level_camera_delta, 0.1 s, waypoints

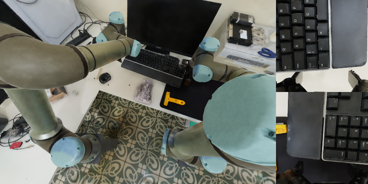R 318 692 380, 1 100 0, 35 0 94, 87. L -119 695 571, -1 100 0, -44 -1 -90, 87. Camera 763, -1 92 38, 100 1 0

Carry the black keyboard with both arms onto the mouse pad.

R524499488500500500501 L529498486500501499501
